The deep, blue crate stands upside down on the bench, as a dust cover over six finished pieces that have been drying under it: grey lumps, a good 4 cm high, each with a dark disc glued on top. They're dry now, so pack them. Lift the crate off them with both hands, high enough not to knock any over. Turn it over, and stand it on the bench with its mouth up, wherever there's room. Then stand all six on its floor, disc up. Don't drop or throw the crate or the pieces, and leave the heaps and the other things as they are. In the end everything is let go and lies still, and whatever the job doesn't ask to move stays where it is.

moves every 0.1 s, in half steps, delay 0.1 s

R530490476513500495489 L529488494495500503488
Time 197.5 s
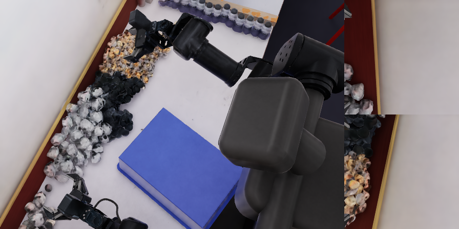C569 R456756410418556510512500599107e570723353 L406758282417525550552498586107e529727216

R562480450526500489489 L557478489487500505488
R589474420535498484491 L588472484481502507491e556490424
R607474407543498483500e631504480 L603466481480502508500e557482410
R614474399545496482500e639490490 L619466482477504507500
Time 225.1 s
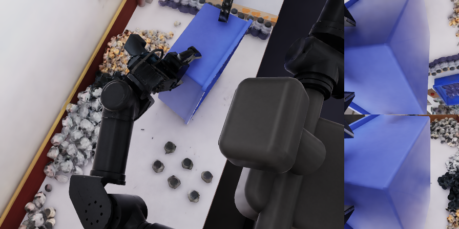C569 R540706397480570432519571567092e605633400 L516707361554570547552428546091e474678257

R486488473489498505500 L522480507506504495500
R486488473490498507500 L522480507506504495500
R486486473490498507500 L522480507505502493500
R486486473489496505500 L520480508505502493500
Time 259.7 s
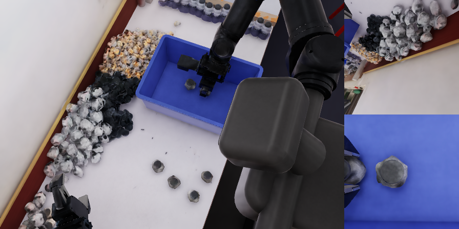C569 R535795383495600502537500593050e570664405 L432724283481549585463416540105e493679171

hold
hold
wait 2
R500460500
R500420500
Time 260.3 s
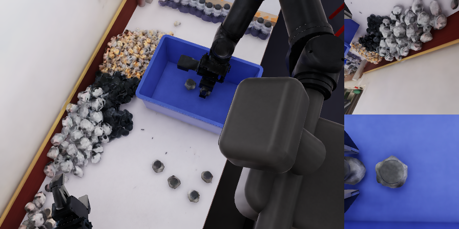C569 R536793383496600502537500593054e574662405 L432724283481549585463416540105e493679171

R492382502
R486360503
R467360479499502507515
R449368457500502509515
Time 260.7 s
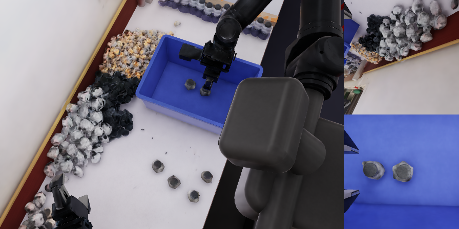C569 R536768381498600502538499593058e586655406 L432724283481549585463416540105e493679171

R430406421500500509510
R420444397500500509500
R425476381502496504500
R429496375501494502500
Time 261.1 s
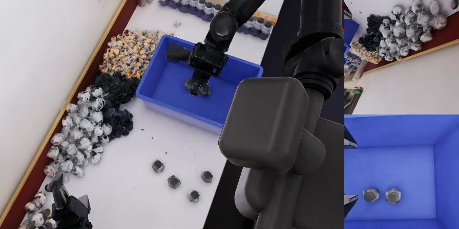C569 R520754363492600503541500591068e576652405 L432724283481549585463416540105e493679171

R432504371500492500500
R432504371500494500500e340506452
R432512371e350518435
R430520372501494502500
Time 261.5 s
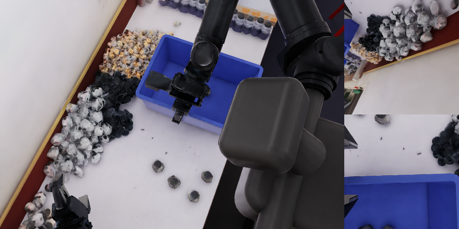C569 R505755338491600504539500592068e546653397 L432724283481549585463416540105e493679171

R441542375
R447562379
R460586388
R467600396
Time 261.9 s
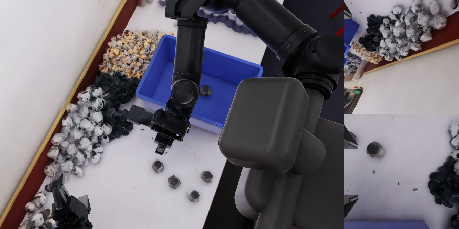C569 R492766315490599504538500592068e525663381 L432724283481549585463416540105e493679171

R485604431
R495600464
R503560489e505552479
R507522496e510528497
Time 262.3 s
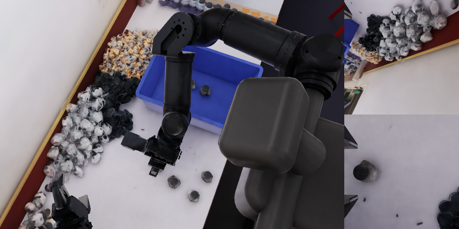C569 R490783306490599504537500593068e519675369 L432724283481549585463416540105e493679171

R504502498
hold
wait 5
R489520505
R480538510
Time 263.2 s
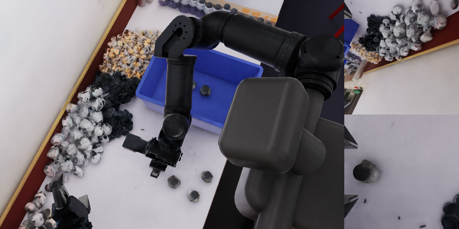C569 R489784306491600503537501593068e520679368 L432724283481549585463416540105e493679171

R486548507
R496550502e512542485
R503542496e517542489
R505534497
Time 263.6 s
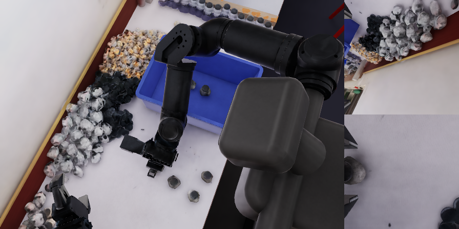C569 R487793307490599503537500593068e521683366 L432724283481549585463416540105e493679171

R504518498500502500460
R501506497501500502460
R500502496500500500469
R501502497500500500483
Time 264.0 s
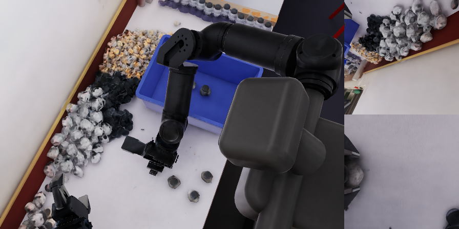C569 R487795307490599504538500593044e522686365 L432724283481549585463416540105e493679171

R501502497500500500483
R502502499500500500483
R502462499
R502424499
R498386517
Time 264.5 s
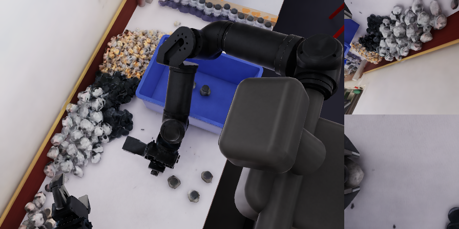C569 R489791306491600504537499593044e523684367 L432724283481549585463416540105e493679171

R500368536e524436578
R511370562e544430590
R519376576
R527394596
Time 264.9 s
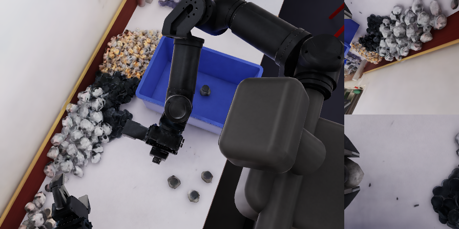C569 R492768314491600504537500593044e528672381 L432724283481549585463416540105e493679171

R528404607
R534434624
R539456633
R544478637
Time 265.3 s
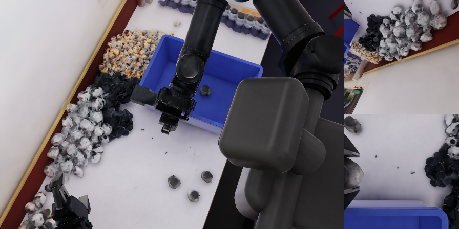C569 R501751339491600503536500593044e549658399 L432724283481549585463416540105e493679171

R544488637
R543512635
R539530633
R530576593
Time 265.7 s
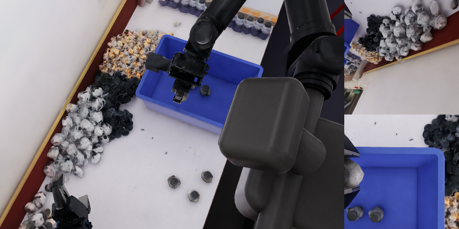C569 R511754365490599503536501593044e568655406 L432724283481549585463416540105e493679171

R518614552
R517638516e440538488
R514642502e425548480
R511610499
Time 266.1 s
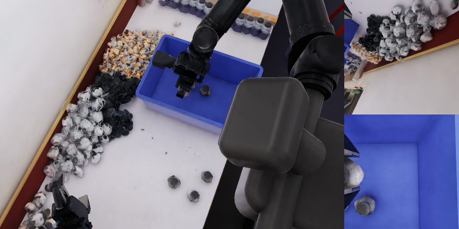C569 R511778372489599504538501592044e566661405 L432724283481549585463416540105e493679171

R510582497
R505542497
R504514498
hold
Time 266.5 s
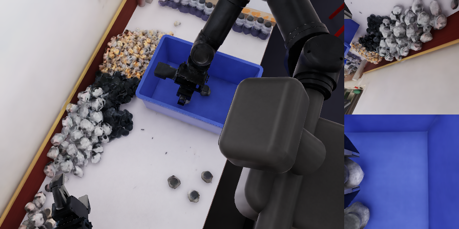C569 R513789372491599504538500593044e559667402 L432724283481549585463416540105e493679171

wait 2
R497516499
R497532499
R501532497
R504526498
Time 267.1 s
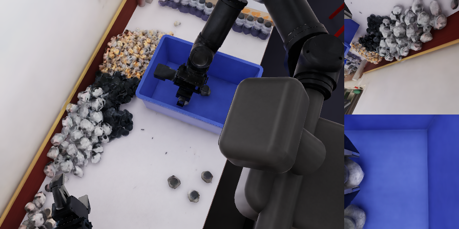C569 R512793372490599504538500593044e557669401 L432724283481549585463416540105e493679171

R502514499500498500516
R502504499500500500516
R502502499500500500513
hold
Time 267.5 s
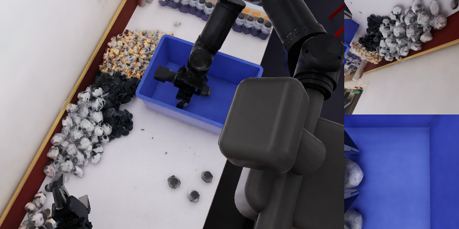C569 R512795372490599504538500593057e557670401 L432724283481549585463416540105e493679171

hold
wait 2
R503458501
R503416501
R493374504
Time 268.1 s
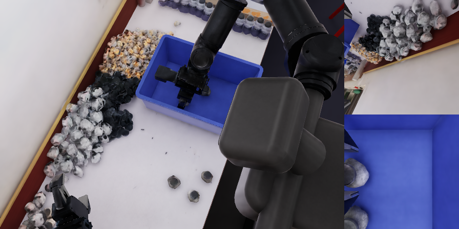C569 R514790371491600504537500593058e559667402 L432724283481549585463416540105e493679171

R489352505
R490352480498502501510
R497360454497502499510
R511410407495498494507
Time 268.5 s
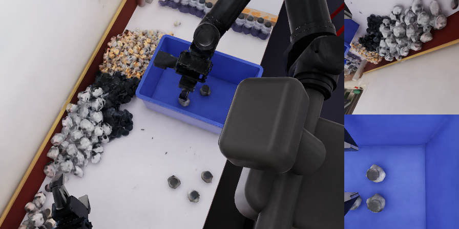C569 R515763368494600503538499593063e569656406 L432724283481549585463416540105e493679171

R521456375492500488500
R535486354492496484500
R540496351493496481500
R544506349491496482500e387528459
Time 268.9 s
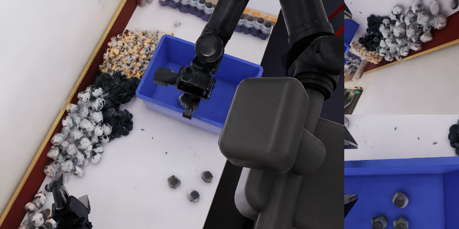C569 R521754340504600499540500592067e558657402 L432724283481549585463416540105e493679171

R543510347491496482500e382540446
R544530354494494485500
R542550359494494488500
R542582377495496491500
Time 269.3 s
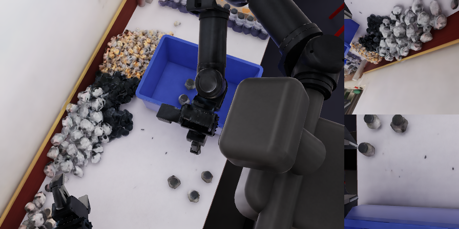C569 R528760312514599494538500592067e538668390 L432724283481549585463416540105e493679171

R536606391497498495500
R530610431
R522604464
R511560490
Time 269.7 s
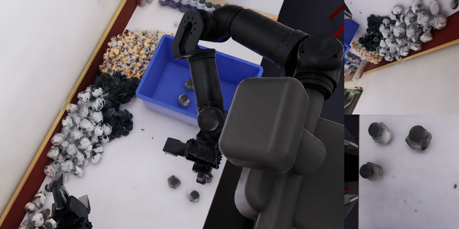C569 R531781297515599493538501593067e529683377 L432724283481549585463416540105e493679171

R509520495
hold
hold
hold
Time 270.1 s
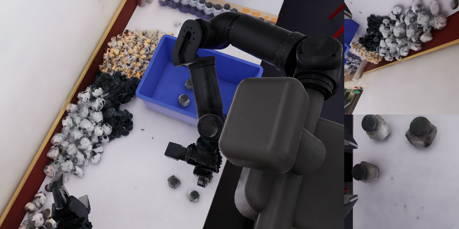C569 R533783297516598494538500593067e529686374 L432724283481549585463416540105e493679171

R498520501
R499542503
R503550505
R504550503
R503540501
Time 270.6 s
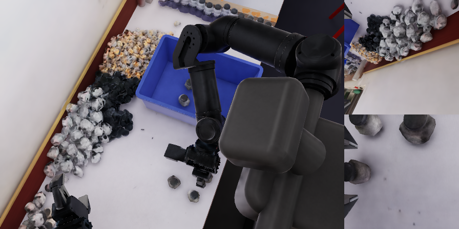C569 R532792297516599493538500593067e529689372 L432724283481549585463416540105e493679171

R503530501
R502516499500500500460e513516500
R502506499500500500460e511512503
R503502501499500498469
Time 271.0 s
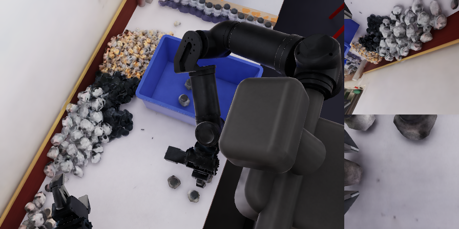C569 R532796296516599493537500593041e530692371 L432724283481549585463416540105e493679171

R502500504500500500485
R500500504500502500485
R500500504500502500485
R501462502
